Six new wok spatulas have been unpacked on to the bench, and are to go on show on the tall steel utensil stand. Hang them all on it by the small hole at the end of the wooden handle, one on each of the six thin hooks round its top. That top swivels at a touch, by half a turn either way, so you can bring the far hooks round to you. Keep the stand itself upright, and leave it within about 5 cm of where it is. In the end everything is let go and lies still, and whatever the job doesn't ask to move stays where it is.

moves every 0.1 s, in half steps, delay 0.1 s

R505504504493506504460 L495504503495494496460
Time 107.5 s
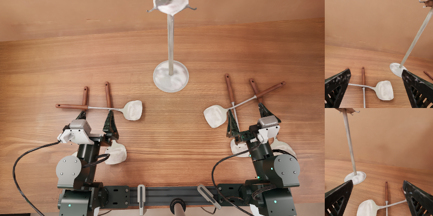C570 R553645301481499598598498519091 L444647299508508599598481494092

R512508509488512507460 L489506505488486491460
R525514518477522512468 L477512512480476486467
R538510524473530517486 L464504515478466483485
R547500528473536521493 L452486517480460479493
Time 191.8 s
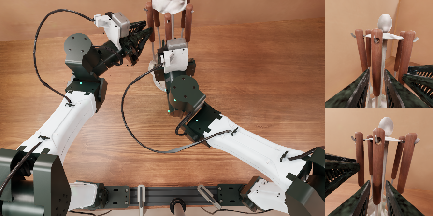C570 R499617337488497599599496512029 L485612346577496563563498423029

R514470426505500504500 L446492453
R519456442507502508500 L460492461
R521452450505504509500 L469486465500508500500
R520462455503504505500 L473488467498508501500
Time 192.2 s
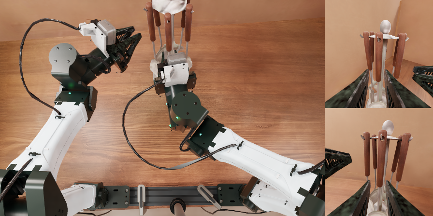C570 R499615328487496599599496513029 L478610341576495565565499424029

R516464453503504505500 L470488467497506502500
R517460459504504507500 L476488468497506502500
R515466470503504505500 L485494476498506501500
R515470475502504503500 L488500479496506500500
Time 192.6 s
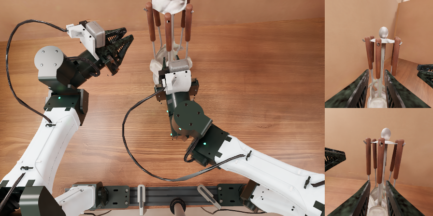C570 R500612323487496599599497513029 L473606337576494565565500424029

R514472477 L488504484494506501500
R513468476503502505500 L485500483496504500500
R515466475504502507500 L485498483
R513468476503502505500 L487498482
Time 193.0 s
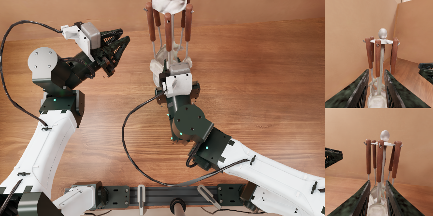C570 R500611320487496599599497512029 L471605336576495564564500423029

R513472476 L487500482496504500500
R512474481 L492504486496504500500
R512476486503502505500 L494506490496504500500
R510478489503502505500 L496510493493504500500
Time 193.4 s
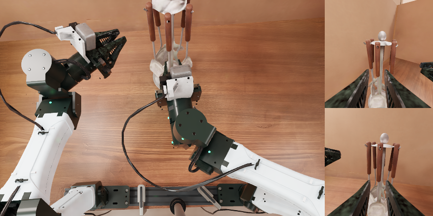C570 R501610318488496599599496512029 L470604334577494564564500423029

R510480489 L496510493495504499500
R508480490 L497508495496504500500
R508480490 L497508495
R508482493 L497504495
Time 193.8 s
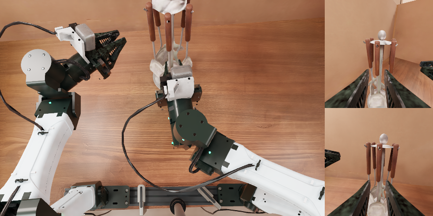C570 R501609318488495599599497512029 L470604334577495563563499423029

R506488494 L498502497
R503494498
hold
hold
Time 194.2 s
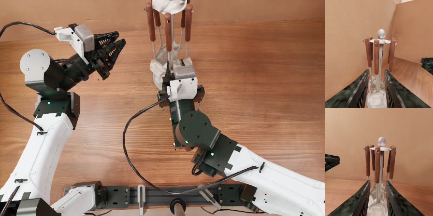C570 R502607317489494599599498511029 L470605333578496563563498422029

hold
hold
hold
hold
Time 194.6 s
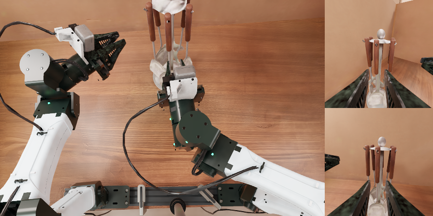C570 R502607317489494599599498511029 L469605333578496563563498422029

hold
hold
hold
hold
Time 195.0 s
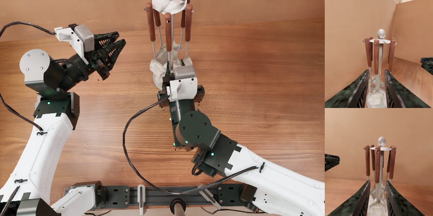C570 R502607317489494599599498511029 L469605333578496563563498422029

hold
hold
hold
hold
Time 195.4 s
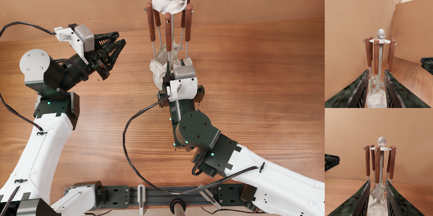C570 R502607317489494599599498511029 L469605333578496563563498422029

done
